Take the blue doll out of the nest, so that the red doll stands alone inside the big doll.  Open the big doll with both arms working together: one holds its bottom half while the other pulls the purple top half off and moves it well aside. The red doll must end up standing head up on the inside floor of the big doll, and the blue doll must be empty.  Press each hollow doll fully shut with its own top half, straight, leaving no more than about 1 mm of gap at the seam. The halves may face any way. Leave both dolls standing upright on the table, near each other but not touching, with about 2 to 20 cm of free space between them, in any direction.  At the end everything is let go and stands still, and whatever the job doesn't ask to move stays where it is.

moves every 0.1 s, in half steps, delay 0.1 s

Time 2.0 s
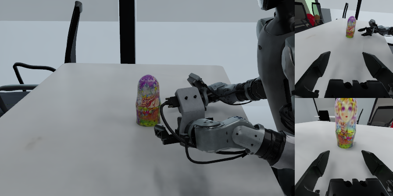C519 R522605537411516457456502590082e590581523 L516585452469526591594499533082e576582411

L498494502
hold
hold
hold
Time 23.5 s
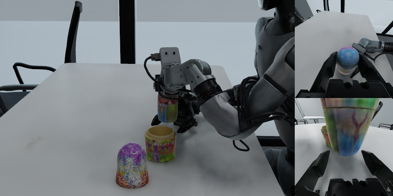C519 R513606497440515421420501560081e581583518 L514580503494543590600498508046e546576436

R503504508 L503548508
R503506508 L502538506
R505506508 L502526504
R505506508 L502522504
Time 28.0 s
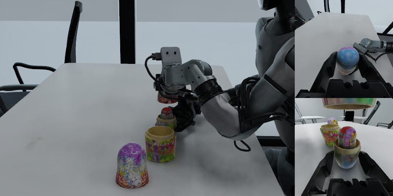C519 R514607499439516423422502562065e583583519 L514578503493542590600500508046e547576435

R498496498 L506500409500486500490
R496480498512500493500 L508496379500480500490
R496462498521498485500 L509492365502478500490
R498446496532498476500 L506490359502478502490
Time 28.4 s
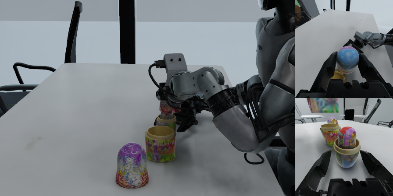C519 R514606499439520423422502562073e584582520 L515579485484544589598499518046e553579424

R498440494536500471500 L505488365502478502490
R500450496530502476479 L502486380502480504490
R500464498523502482479 L503488392502482504490
R500482500513502491488 L500492412502486504490
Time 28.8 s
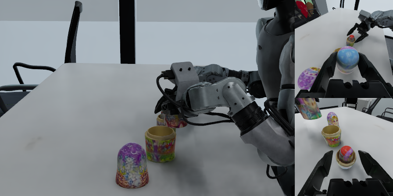C519 R514596498445543428421502562060e585581525 L516578462472543586595499531046e564579411

R498492500506502496500 L501494424500488502490
L498498442500490500490
R496496502 L499502456500492500490
R496496502 L500504476
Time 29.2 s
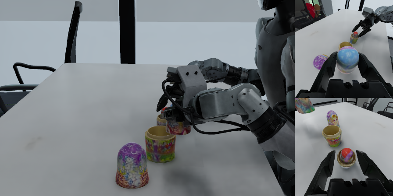C519 R514595498446547430422503562053e583580526 L516577450466542584593500537046e570578407

R496496502 L501506486e509492487
R496496502 L502506494e507492487
L500506494
L500506496
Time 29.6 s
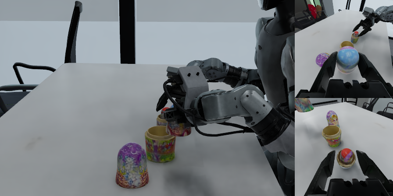C519 R514595498446548430422502562053e583580526 L517576448465541584592501538046e571577406

L502508494
L502508496
L500504498
hold
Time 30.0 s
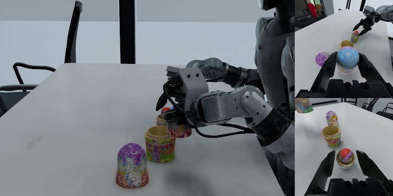C519 R513595498446547431422502562053e583580526 L517577448465542584592500539046e572577405

hold
hold
hold
R500500500500500500460
R500500500500500500460
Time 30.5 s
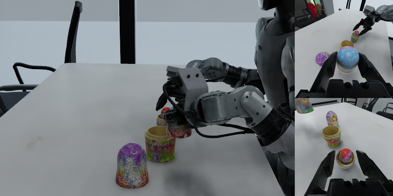C519 R513595498446547431422502562046e583580526 L517577447465542584592500539046e572577405

R500500500500500500462
R500500500500500500470
R500500500500500500470
R500500500500500500470
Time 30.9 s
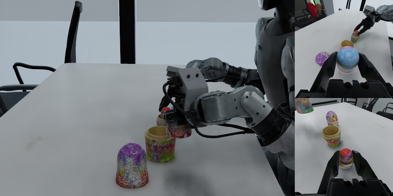C519 R513595498446547431422502562031e583580526 L517577447465542584592500539046e572577405

R500488500
R500474500
R500452500
R502440502
R502432500
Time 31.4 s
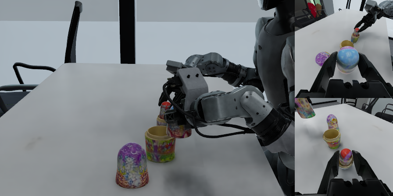C519 R513589499445548431422501562031e580579527 L517577447465542584592500539046e572577405

R504430500
R501432486500496498490
R500434472500492496490
R494466436500482496490
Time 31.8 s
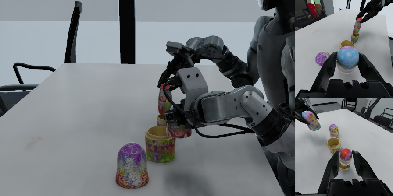C519 R512575497446547430421499561031e573576530 L517577447465542584592500539046e572577405

R492500406500474494490
R489520397500472494490
R485522403502474494490
R486520419502478498490
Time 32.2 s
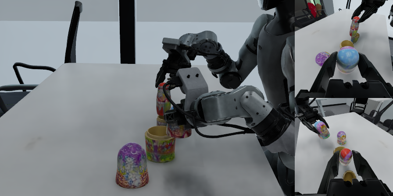C519 R511572481458546422412501548031e563574526 L517577447465542584592500539046e572577405

R487518433502482498490
R491514453502488500490e479492485
R492508466502490500490
R499506480500492498490
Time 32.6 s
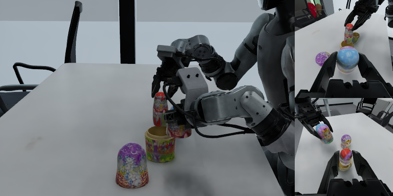C519 R508575470466548419408501539031e558573522 L517577447465542584592500539046e572577405

R497502490
R500500494
R500498496
R500498496
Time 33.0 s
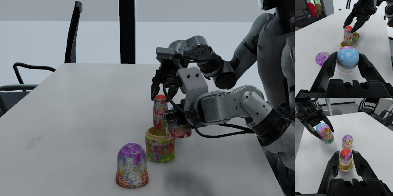C519 R508576469468548418407502537031e557573522 L517577447465542584592500539046e572577405

R498496496
R498498496
hold
hold
hold
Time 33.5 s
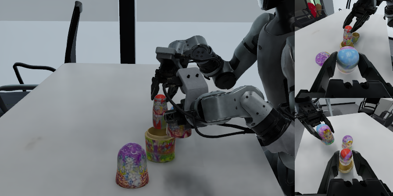C519 R508575468468548418407502537031e557573521 L517577447465542584592500539046e572577405

hold
R500514500
R500528500
R500550502
R498564502
R498564502
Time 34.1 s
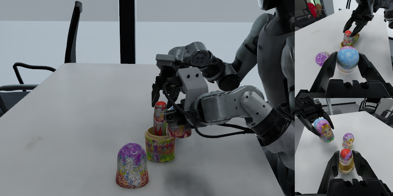C519 R509581468469547417407503537031e560575521 L517577447465542584592500539046e572577405

R498558500
R498544500
R500536500
R500526500
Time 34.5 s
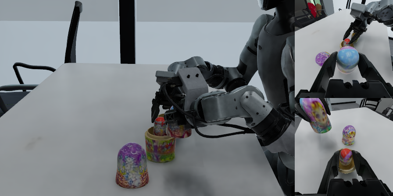C519 R508591468469547418407503537031e564577521 L517577447465542584592500539046e572577405

R500522500
R500514500
R502508500
R502504500
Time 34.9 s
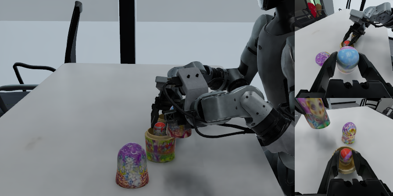C519 R508594468469547418407502537031e565578521 L517577447465542584592500539046e572577405

R504504502
R502504502
hold
hold
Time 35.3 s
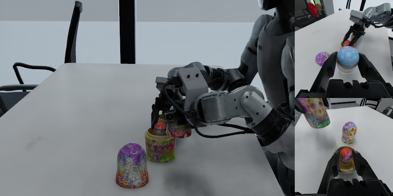C519 R508594468469547418407502537031e565578521 L517577447465542584592500539046e572577405

hold
R500500500502500500518
R500500500502500500518
R500500500500500500514
hold
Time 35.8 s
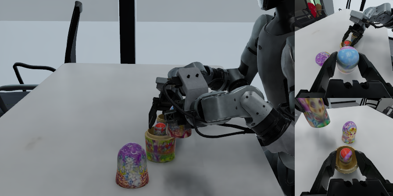C519 R508594468469548418407502537047e566578521 L517577447465542584592500539046e572577405

R503488510
R507478520
R513464539500504500535 L499500514
R517458549498504500535 L498498530
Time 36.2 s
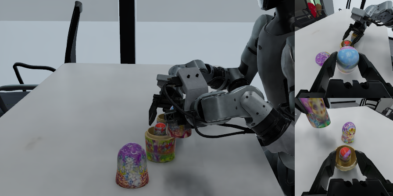C519 R509592471468548418407501537054e567578522 L516577448465542584592500539046e571577406

R521470575494516502521 L498496564
R524484593490526505500 L498496586
R526492611488534507500 L499500608
R522486615489536511500 L498504618
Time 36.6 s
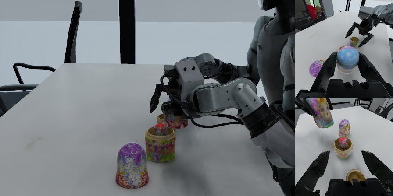C519 R514590485459546421412503548081e576578527 L515575459465540584592500538046e565579410

R522496617489536513500 L500512624496510496490
R524506615489534515500 L500518622496520496490
R525522597485524517500 L500526620496530496490e449488550
R524532581481514519500 L498528620496536498490e451482547
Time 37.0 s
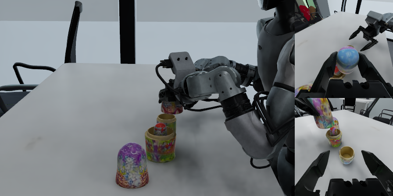C519 R519591504441538429424502565081e590578528 L514576481471541586595500531046e554580422

R522536561483508519500 L502526612498538498490
R521536551485506515500 L503524602500536498490
R519528537489504511500 L501534568500524500490
R516520529492504507500 L499544542500514502490
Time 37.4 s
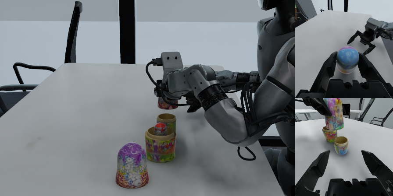C519 R522598514434525429427501568081e594579526 L514581499490543590599499511046e547577430

R509508515496502504500 L501536522502508504490
R505502508 L501524512
R502500504e507492512 L503508508
R502500504e509492511 L503498508
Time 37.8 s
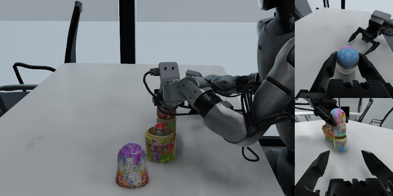C519 R523599516433522429427501569081e594579526 L514588502494543590600499508046e548577431

R504502502 L502494506
L502492506
R502500504 L502492506
L502492506
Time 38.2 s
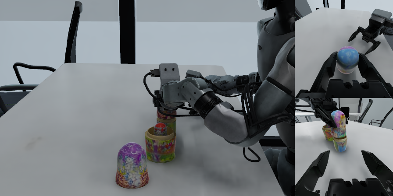C519 R524599516433522429427501569081e595579527 L514588502494543590600499507046e548578431

L500494506
L500494504
L500496504
hold
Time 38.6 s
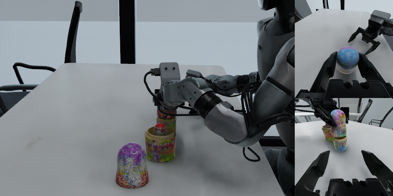C519 R524599517433522429428501569081e595578527 L514588503494543590600500507046e548578431

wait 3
L500504502
L500508504
L500514504
L500518502
L502518500
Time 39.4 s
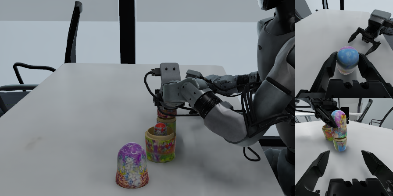C519 R524599517433522429428501569081e595578527 L514588504494542590600500506046e548578432

L502518498
L500518498
L500518498
L500522498
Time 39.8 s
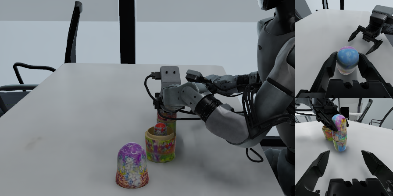C519 R524599517433522429428501569081e595578527 L514590504494542591600501506046e549579432

L502524498
L502518498
L502516496
L502516496496498494490
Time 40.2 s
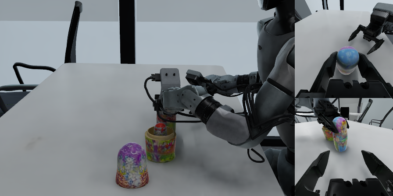C519 R524599517433522429428501569081e595578527 L514591504494541591600502505046e550579432

L504516496496498494490
L504516494496498494490
L502516494496498496490
L504514496496498496490
L504512496496498496490
L500506498496498496536
L500500500496498496536
